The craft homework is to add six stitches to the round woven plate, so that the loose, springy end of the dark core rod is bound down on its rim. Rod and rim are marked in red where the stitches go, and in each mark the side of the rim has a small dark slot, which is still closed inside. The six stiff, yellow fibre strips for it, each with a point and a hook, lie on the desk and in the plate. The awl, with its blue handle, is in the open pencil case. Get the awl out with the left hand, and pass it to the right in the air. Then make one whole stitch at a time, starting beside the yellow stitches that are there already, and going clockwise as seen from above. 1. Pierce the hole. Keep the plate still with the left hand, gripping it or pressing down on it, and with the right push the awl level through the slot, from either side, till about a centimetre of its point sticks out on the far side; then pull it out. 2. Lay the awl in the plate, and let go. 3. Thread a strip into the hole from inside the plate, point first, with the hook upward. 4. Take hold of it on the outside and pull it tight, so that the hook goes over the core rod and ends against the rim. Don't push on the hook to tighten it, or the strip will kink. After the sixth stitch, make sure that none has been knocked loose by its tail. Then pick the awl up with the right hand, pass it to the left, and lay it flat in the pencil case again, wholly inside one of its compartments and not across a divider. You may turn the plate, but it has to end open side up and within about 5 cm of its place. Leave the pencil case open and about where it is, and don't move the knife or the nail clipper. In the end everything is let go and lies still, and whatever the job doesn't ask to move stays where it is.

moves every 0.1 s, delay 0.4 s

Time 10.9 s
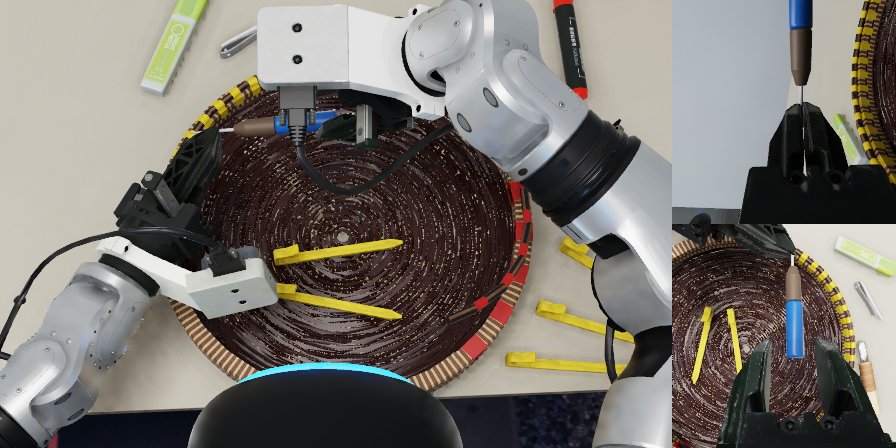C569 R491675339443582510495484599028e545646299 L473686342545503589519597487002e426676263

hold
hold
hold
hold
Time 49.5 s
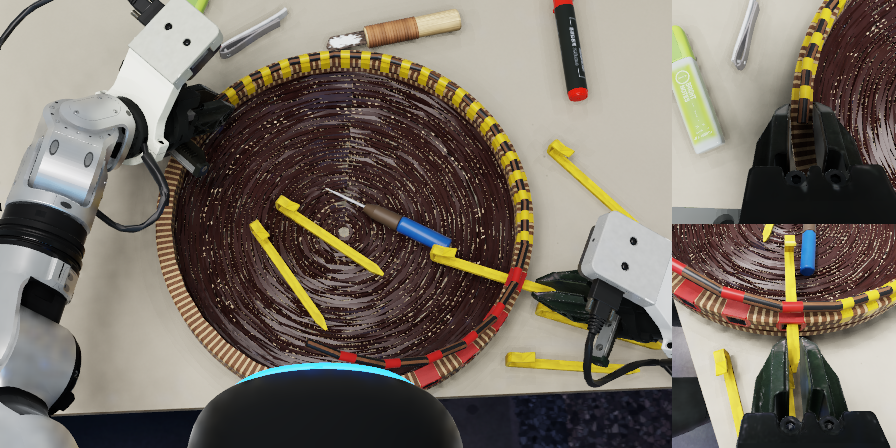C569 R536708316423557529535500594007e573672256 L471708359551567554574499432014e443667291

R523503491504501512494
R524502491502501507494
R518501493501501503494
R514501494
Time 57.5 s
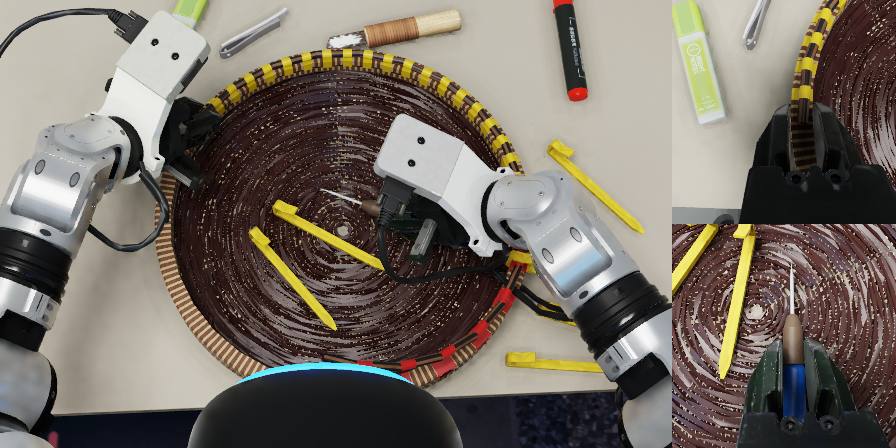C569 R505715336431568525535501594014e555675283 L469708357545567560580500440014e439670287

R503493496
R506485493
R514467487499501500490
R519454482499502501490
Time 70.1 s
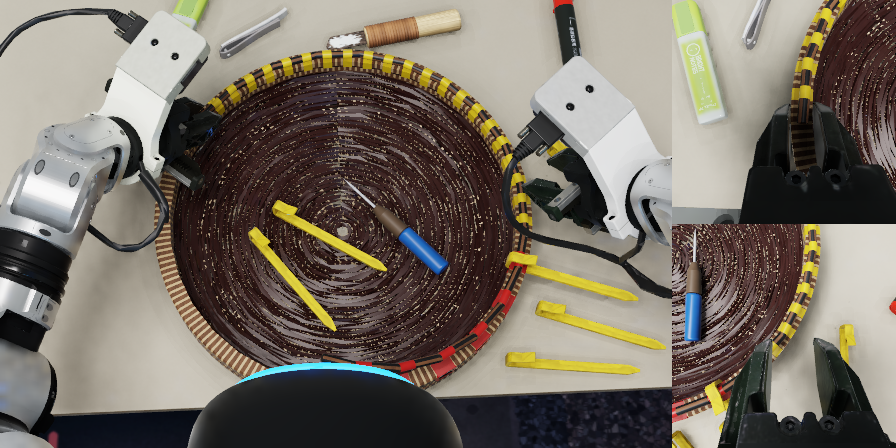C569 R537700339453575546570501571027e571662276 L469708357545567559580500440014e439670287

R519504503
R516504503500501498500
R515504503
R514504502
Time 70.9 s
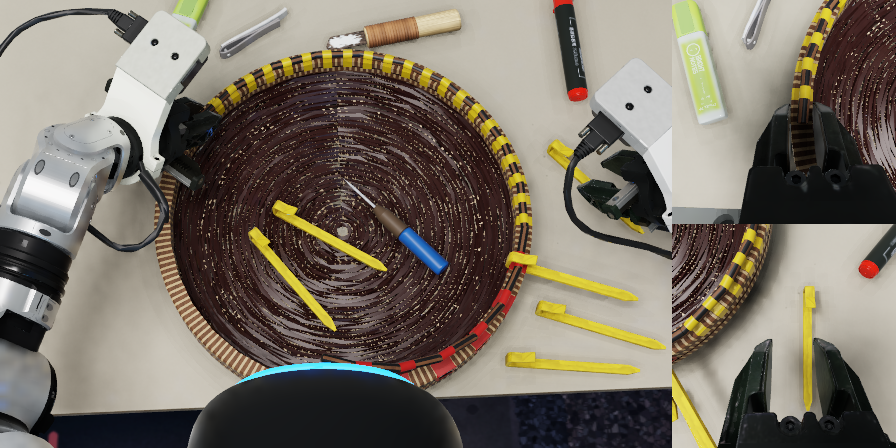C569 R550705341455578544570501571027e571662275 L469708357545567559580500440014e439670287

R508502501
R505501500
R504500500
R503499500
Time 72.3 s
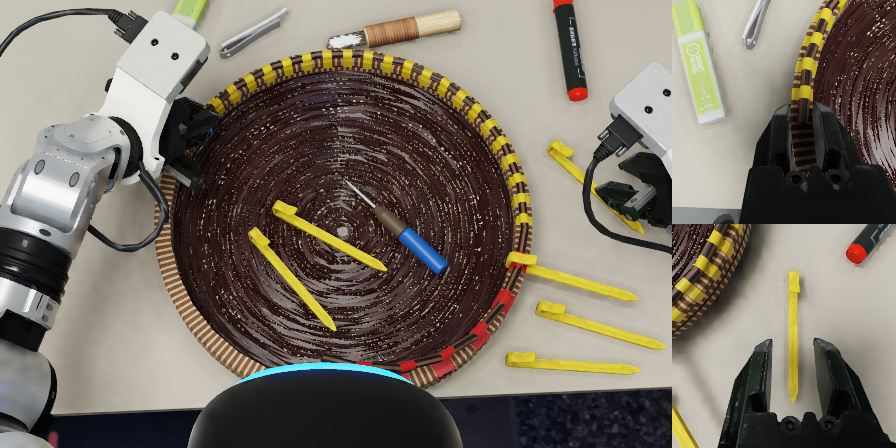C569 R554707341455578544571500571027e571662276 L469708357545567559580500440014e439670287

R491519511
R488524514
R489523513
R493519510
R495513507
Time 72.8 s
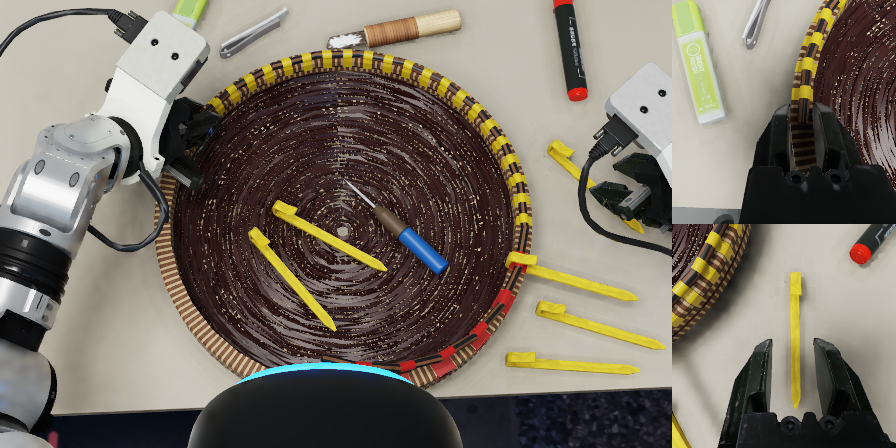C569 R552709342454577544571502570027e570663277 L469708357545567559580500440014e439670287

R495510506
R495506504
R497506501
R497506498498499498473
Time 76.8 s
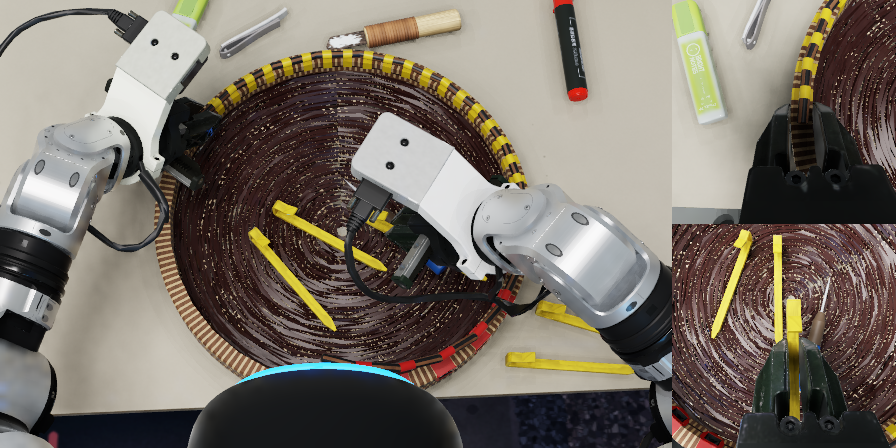C569 R506699326446579528548501588007e559668286 L469708357545567559580500440014e439670287

R499497501
R499497501
R499498501
hold
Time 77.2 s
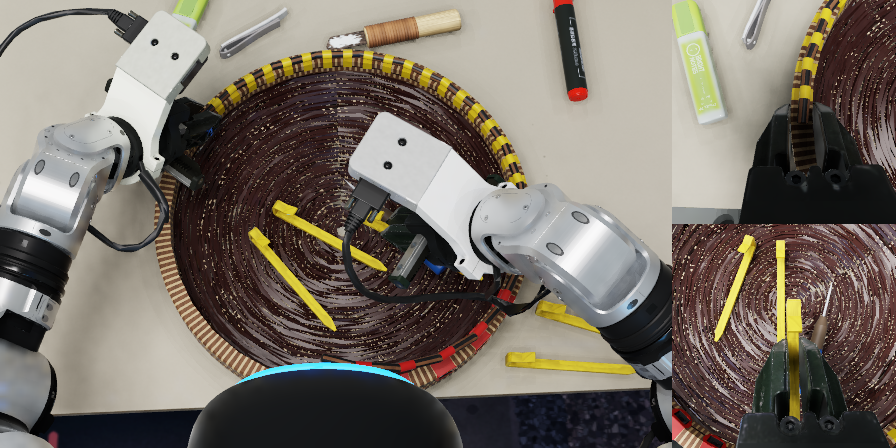C569 R505699326445578529547501588007e559668286 L469708357545567559580500440014e439670287

hold
hold
R500505500
R501510501
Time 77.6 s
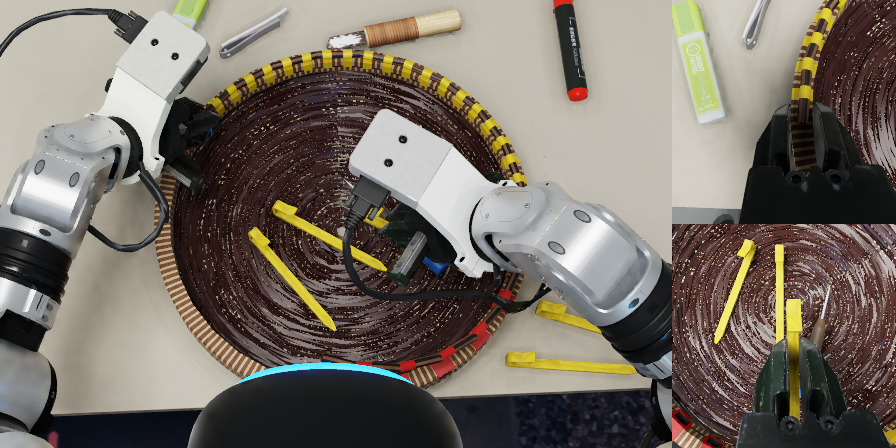C569 R505698326444578529548501588007e559668286 L469708357545567559580500440014e439670287

R502521501501500500494
R504529502
R506526499
R508519499501500500494
R510511496
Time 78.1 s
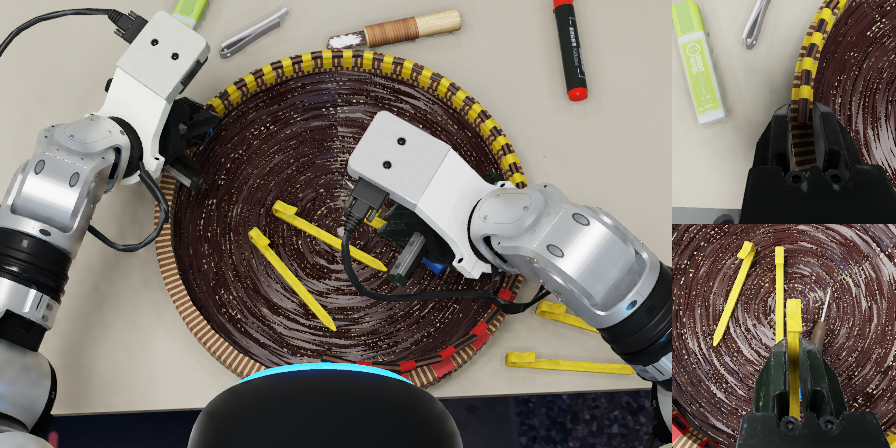C569 R505699327444577530547500588007e559669285 L469708357545567559580500440014e439670287

R510506495
R511502493
R511500492
R513500491
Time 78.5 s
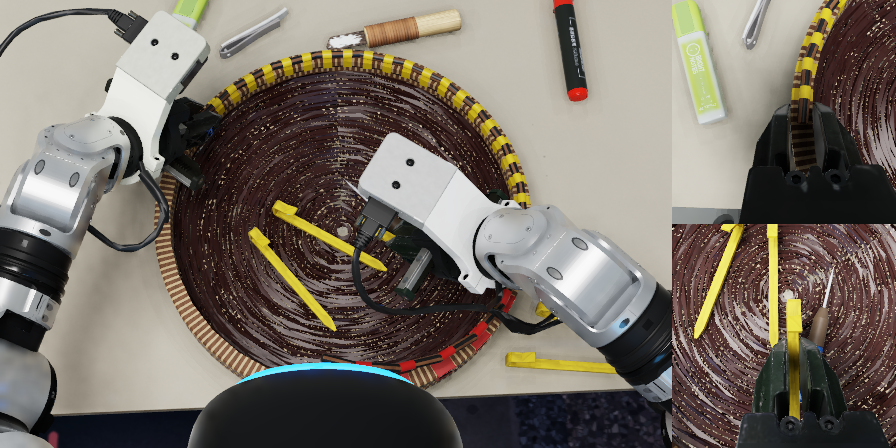C569 R507707327444577531548500588007e561671282 L469708357545567559580500440014e439670287

R515501490
R515503493
R515503494
R512502494
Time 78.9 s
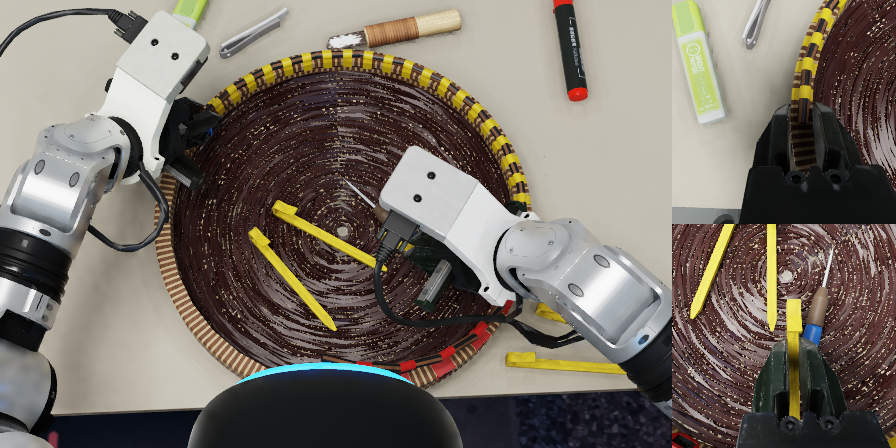C569 R510707325443576531548499588007e565670278 L469708357545567559580499440014e439670287

R514502493
R511501495
R507500497
R507501497
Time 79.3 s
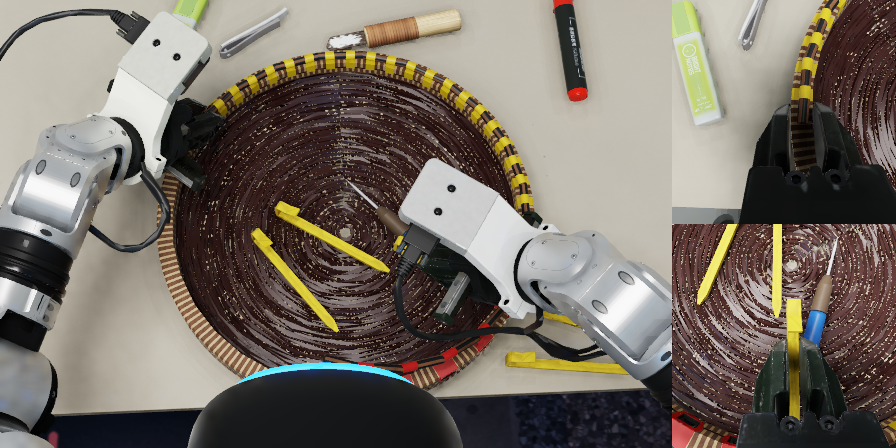C569 R514707322443576531547500588007e568669275 L469708356546567559580499440014e439670287

R508502496
R510501495
R507501497
R504501498
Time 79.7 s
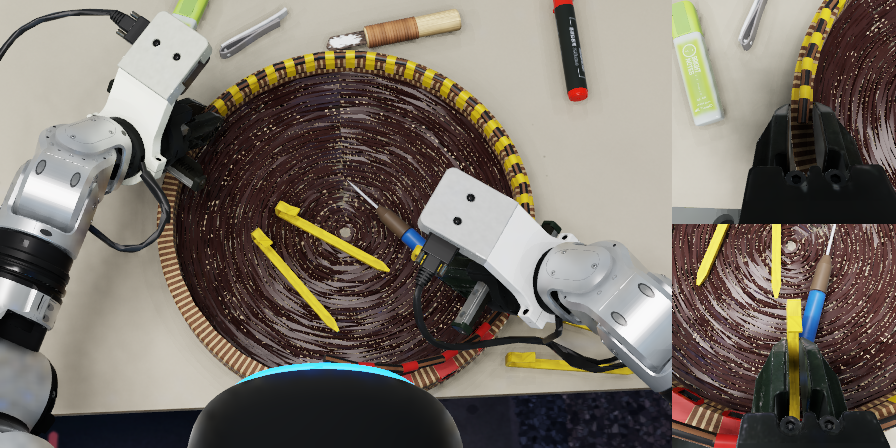C569 R517707320443576530547500588007e570668272 L469708356546567559580499440014e439670287

R502501499
R502501499
R502501499
R502502499
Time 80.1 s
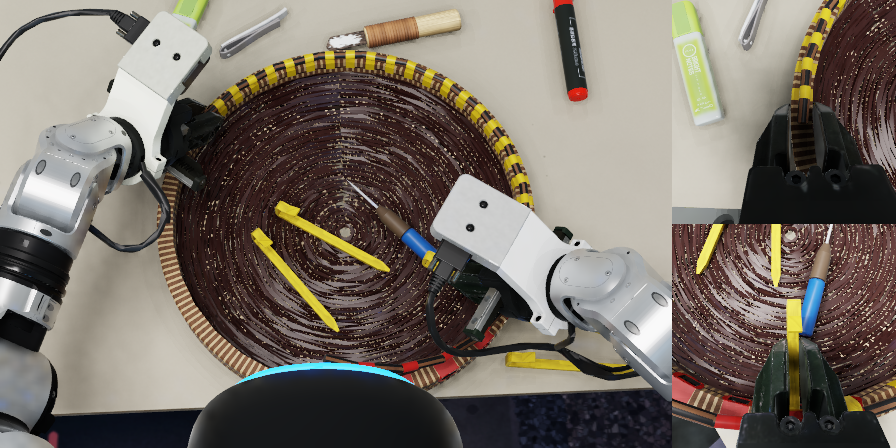C569 R519708319443577530547500588007e571667271 L469708356546567559580499440014e439670287

R502502499
hold
hold
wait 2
R500500500500500500520
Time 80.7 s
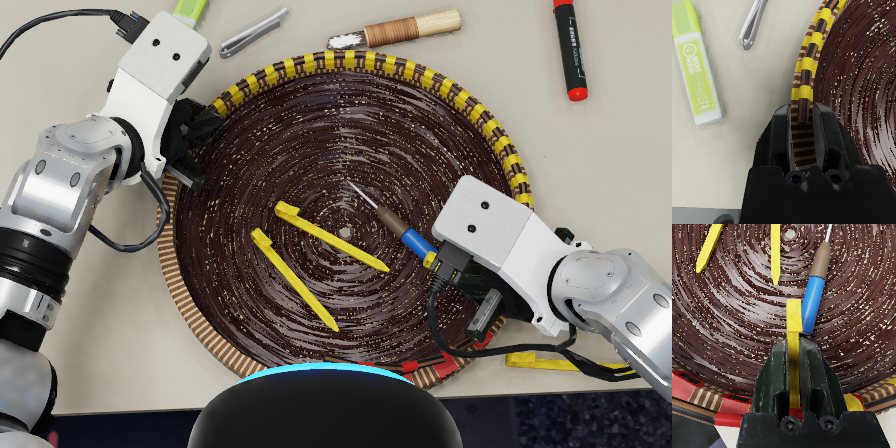C569 R519708319443577531548500588007e571667270 L469708356545567559580499440014e439670287

R500500500500500500520
R500500500500500500516
hold
hold
hold
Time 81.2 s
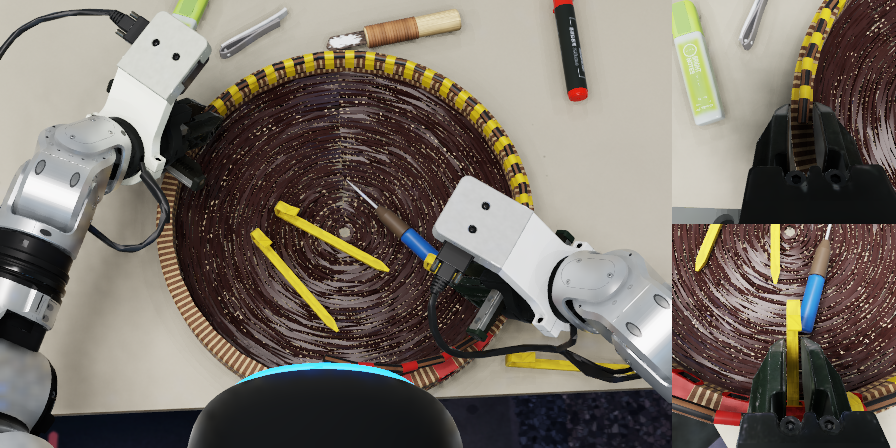C569 R520708319444577531548500588016e571667270 L469708356545567559580499440014e439670287

hold
R500490500
R500480500
R508470494501500503500
R516465489503500507500
R525475484505500510500
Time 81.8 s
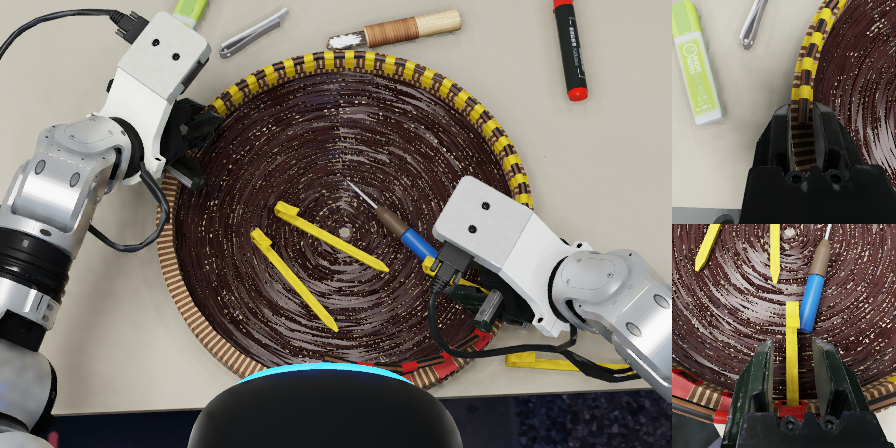C569 R520708319444577531548500588025e572667270 L469708356545567559580499440014e439670287

R522484485507499513500
R519490489508499512500
R517488496510499510500
R513490500508499506500
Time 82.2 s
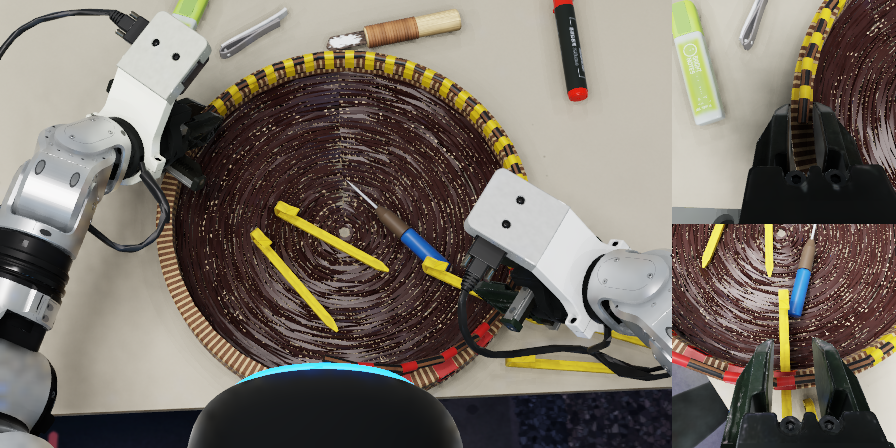C569 R526700317443575533550500587025e575662265 L469708356545567559580499440014e439670287

R511495500506499504500
R510500499504500504500
R510504496502500504500
R509503497502500503500
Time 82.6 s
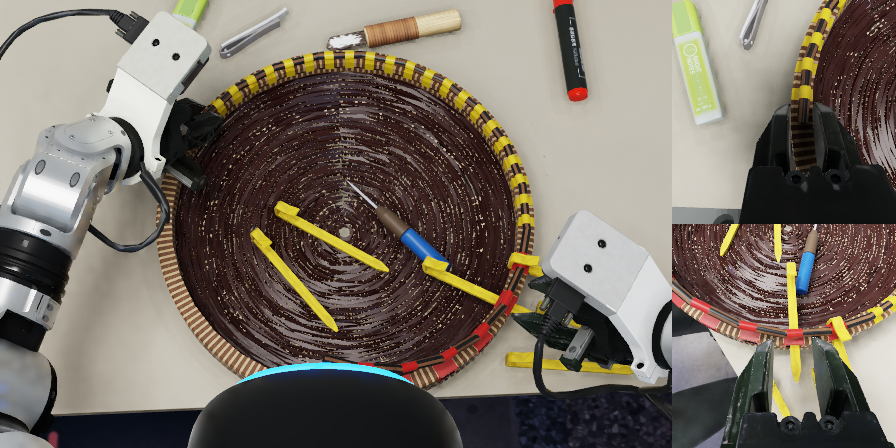C569 R533698311434565537550502587025e579659252 L469708356545567559580499440014e439670287

R508502497
R507503496501501503500
R507504496501501503500
R507503497501501503500
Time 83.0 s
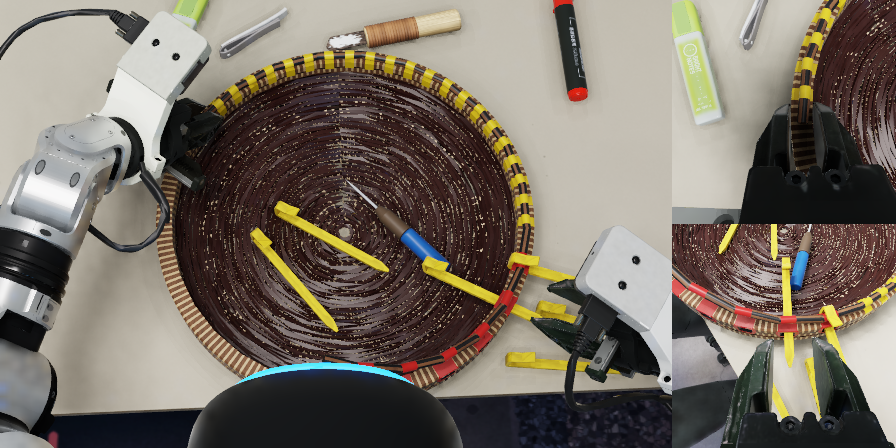C569 R536698310431561539549500587025e578659247 L469708356545567559580499440014e439670287

R505502498
R502501499
hold
R501502499
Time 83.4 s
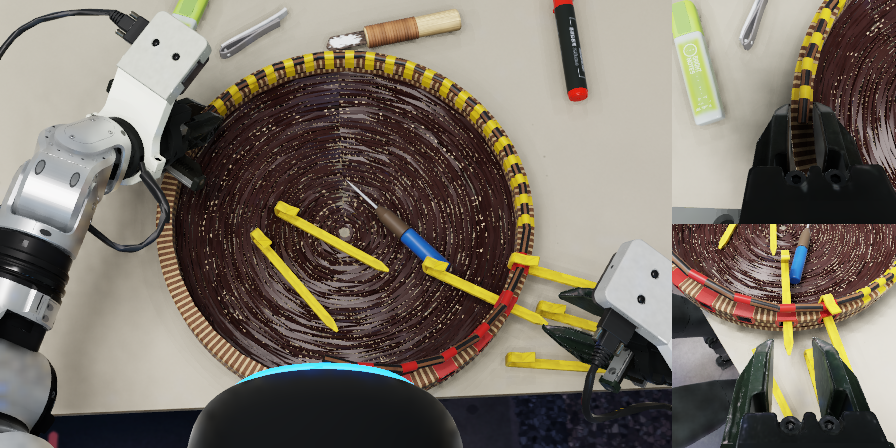C569 R538699309430558540549499587025e578660245 L469708356545567559580499440014e439670287

hold
hold
hold
hold
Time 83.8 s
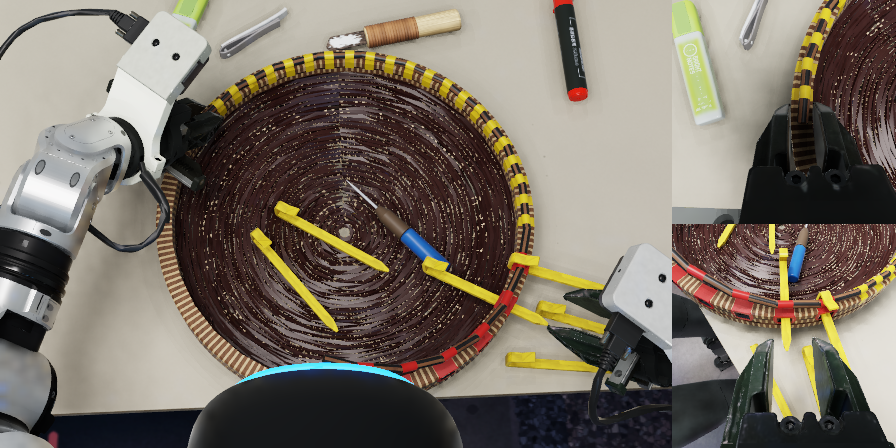C569 R539699309429558541549499587025e578660244 L469708356545567559580499440014e439670287

R498505500
R495509500499499500500
R492516502
R489521504500498500500
R489519505
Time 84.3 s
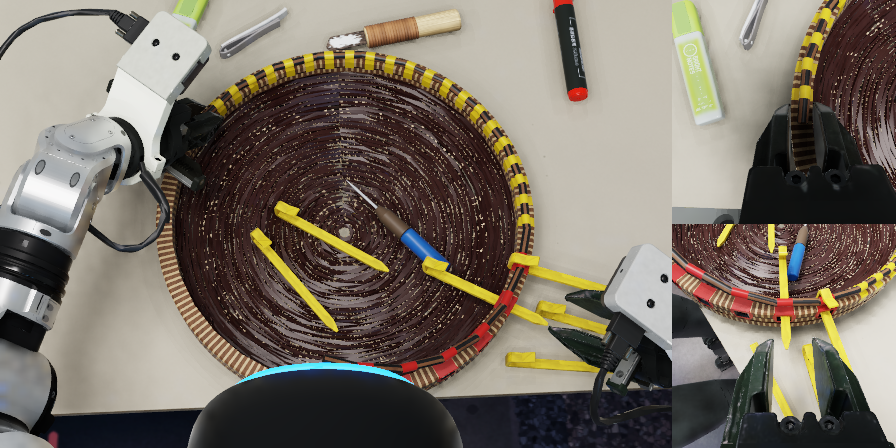C569 R539700309429557541550500587025e578661244 L469708356545567559580499440014e439670287

R489516504
R492510503
R494507503
R497504502499500499475
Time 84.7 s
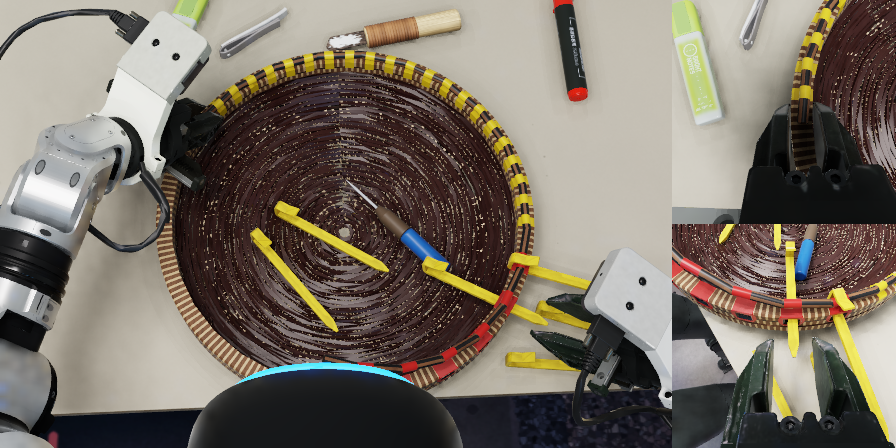C569 R536704309427557539548501588025e577665246 L469708356545567559580499440014e439670287

R499502501500500499475
R500501501500500499486
R499500500500499500494
R499500500500499500494
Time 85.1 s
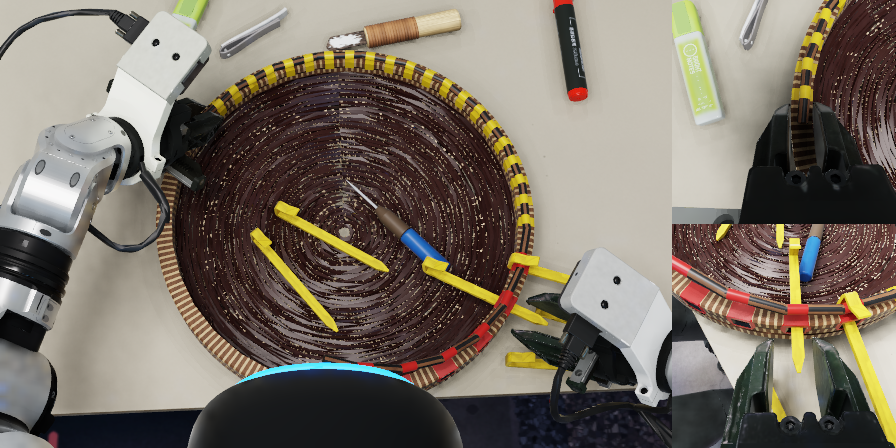C569 R533708310427557538547501588020e576668248 L469708356545567559580499440014e439670287

R499500500500499500494
R502501498501500502494
R505501496503500505494
R511502493505501509494
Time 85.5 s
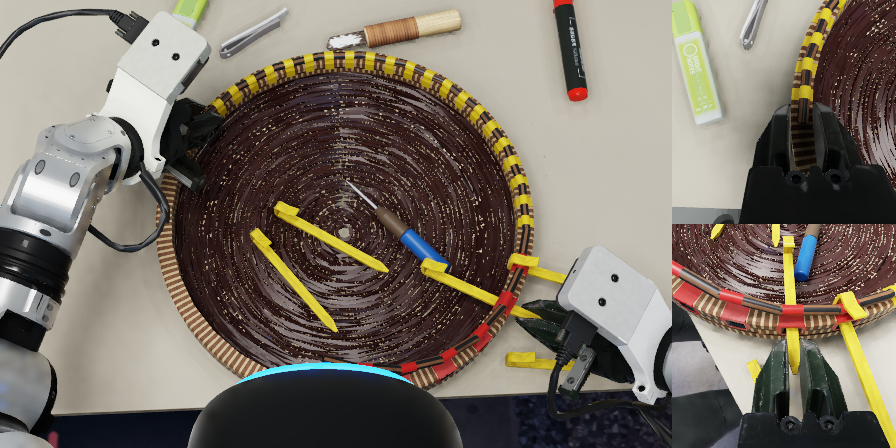C569 R533708311428557539548501588007e575668248 L469708356545567559580499440014e439670287

R516502491507501512494
R521502489506501510494
R522501488504500506494
R517501491502500502494
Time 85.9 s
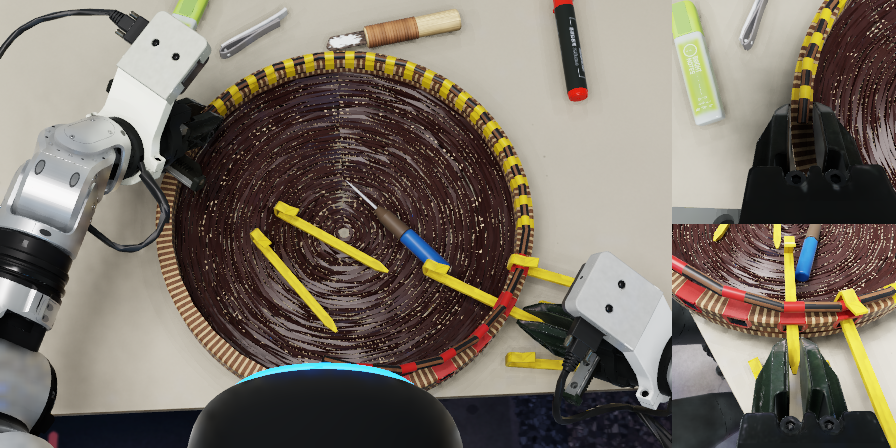C569 R534708310426553540548501588007e575669247 L469708356546567559580499440014e439670287

R514500493
R512500494
R512499494
R509499496
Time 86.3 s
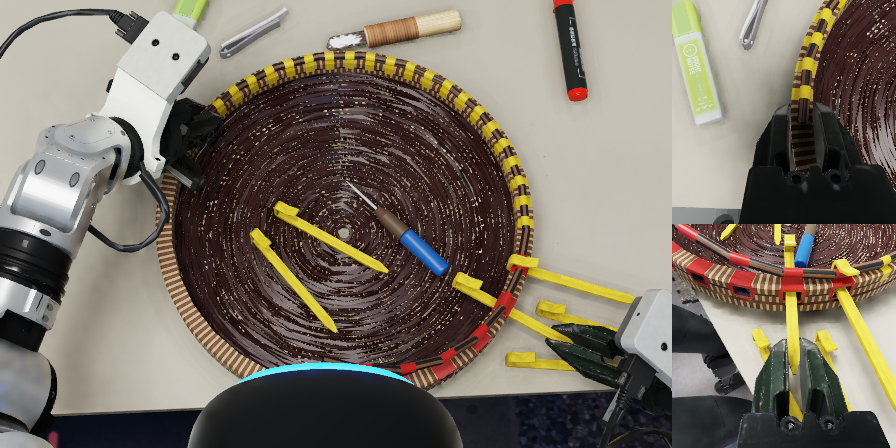C569 R540709307421543544548500588007e573671243 L469708356546567559580499440014e439670287

R508499496
R508499496
R509499496
R507499497
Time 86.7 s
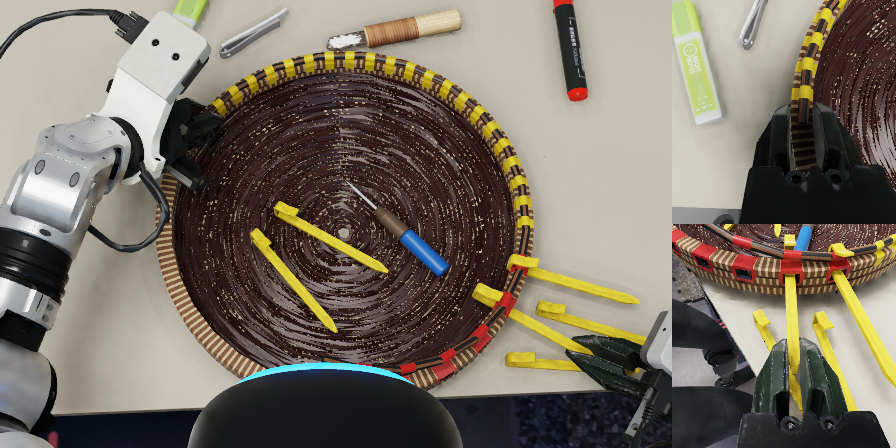C569 R543709305421542544548500587007e573671241 L469708356546567559580499440014e439670287

R507500497
R507500497
R506500497
R504499498
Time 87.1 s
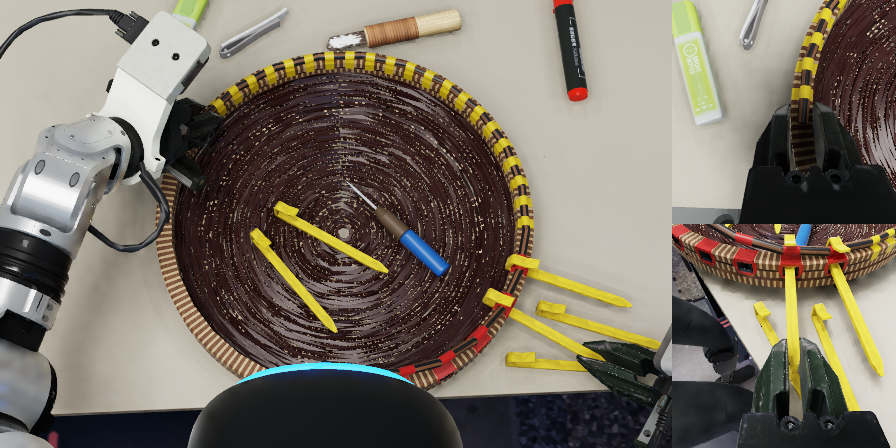C569 R545709303420542544548500588007e573670241 L469708356546567559580499440014e439670287

R503499499
R503499500
R503499500
R503500500
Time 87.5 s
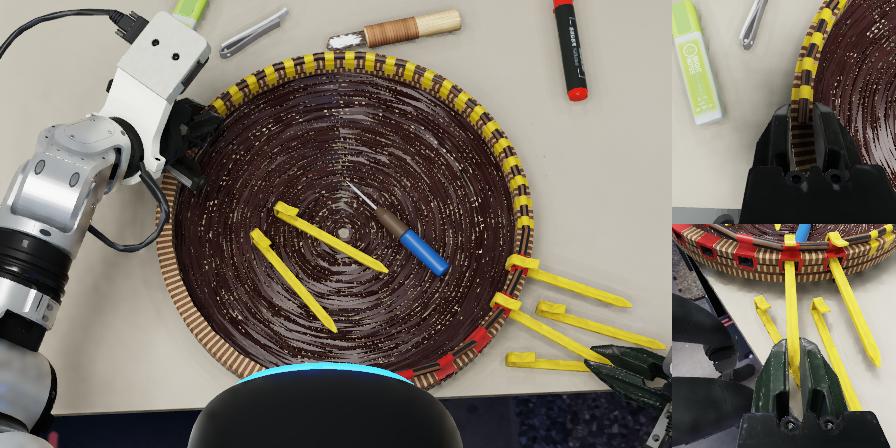C569 R547709303420542544548500588007e573670240 L469708356546567559580499440014e439670287

R502500500
R502500500
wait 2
R501500500500501500520
R501500500500501500520
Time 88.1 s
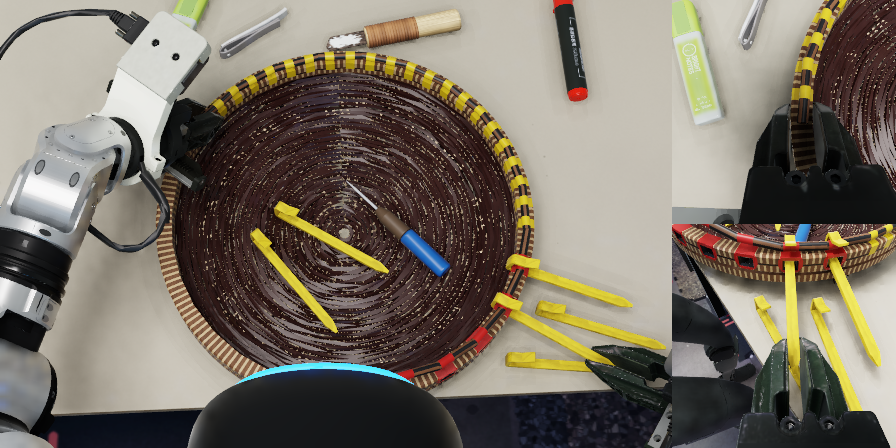C569 R547709303420542544548500588007e573670240 L469708356546567559580498440014e439670287

R499500500500500500515
R497500500
R497500500
R498499500
R498500500
R496492502500498500500
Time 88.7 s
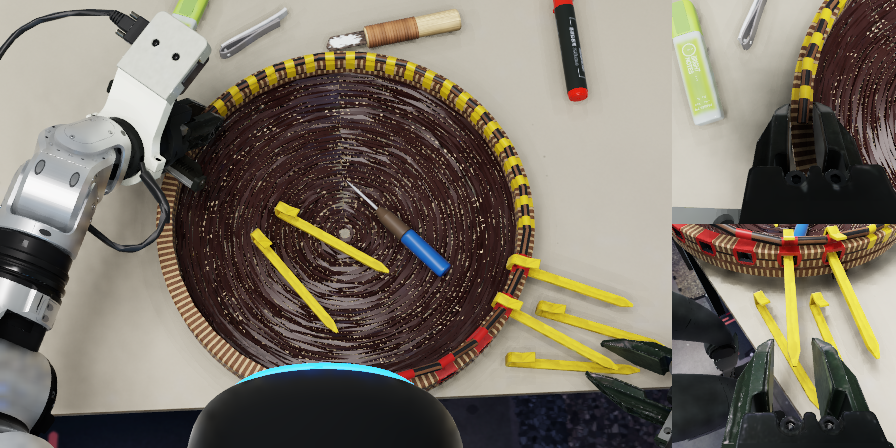C569 R548709302421542544549501587025e573670240 L469708356546567559580498440014e439670287

R494484505500497499500
R486475512499494497500
R481472518499492496500
R478473520498491496500
R475482521497493495500 L499500499500499501490
R472490523495494494500 L498500498500497501490
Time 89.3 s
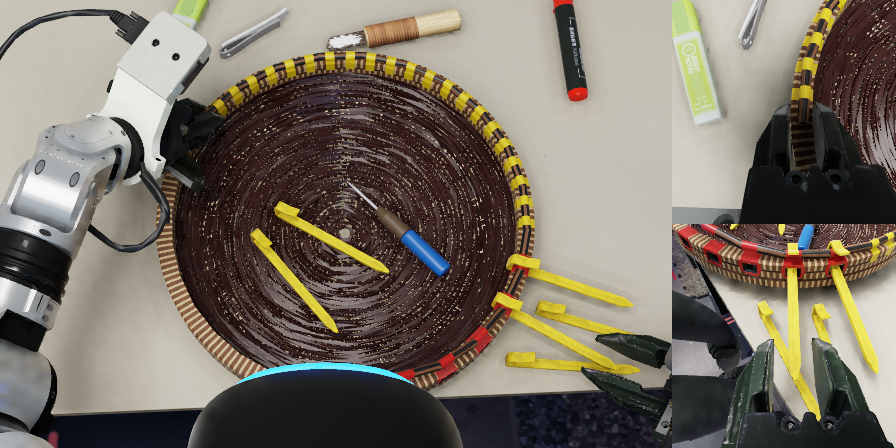C569 R546706303420543541546500589025e574668242 L469708356546567559580498440014e439670287

R470494524495495493500 L497499496500496500490
R482499514496497495500 L498499497
R484505514495498494500 L497499495500496499490
R480505520496499493500 L497500493500495499490
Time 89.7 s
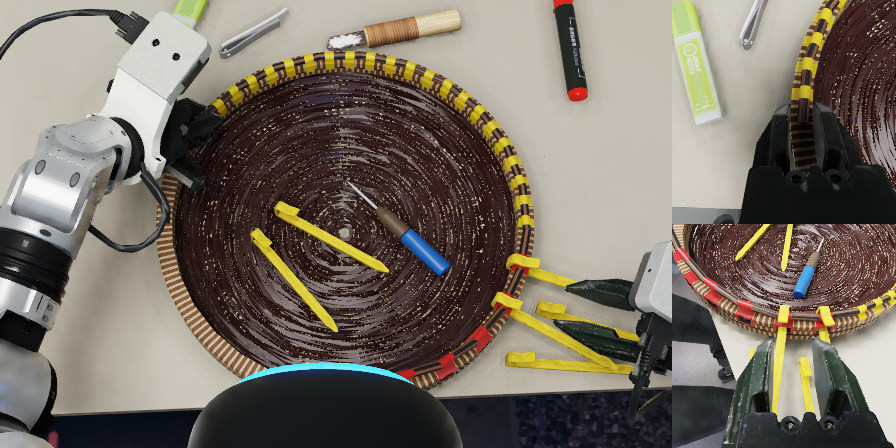C569 R538697311419548532536498593025e577664249 L469708356545567559580499440014e438670286

R473504528497498492500 L496499491500493499490
R483508517496500493500 L498499492499495499490
R484513518496502493500 L498499491499495499490
R482515522496504493500 L498500490499494499490
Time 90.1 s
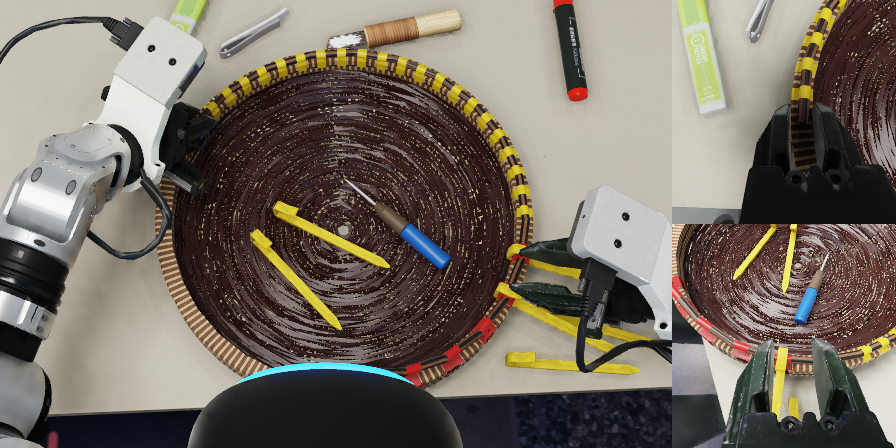C569 R529695318420554526530499595025e576664259 L467708355541567562583500445015e437671285

R476515527497504493500 L497499490500493499490
R487514519497504493500 L499499492499495499490
R491514515498505494500 L500499492499495499490
R492512515499505495500 L500499491499495498490
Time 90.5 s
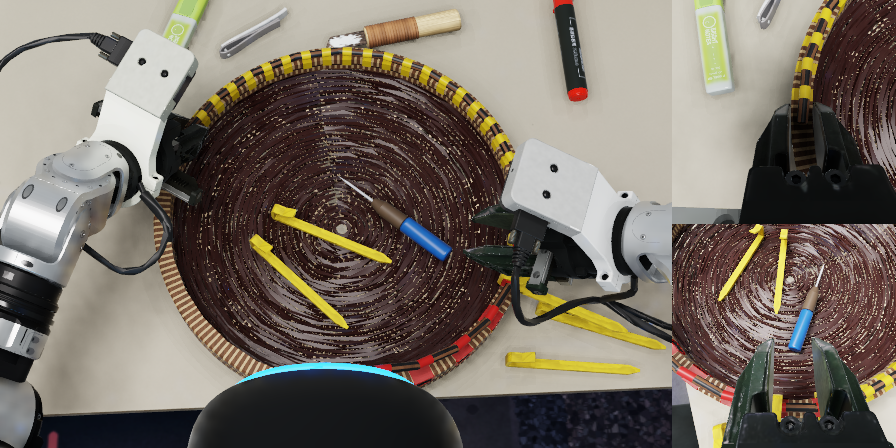C569 R520697325423560523529501596025e572666270 L465708353536567565587501451015e436673282

R488510516500505496500 L500499490500495498490
R492509515500504496500 L501499491499496498490
R495505511501503497500 L503499494
R499501508501502498500 L503499493499497498490
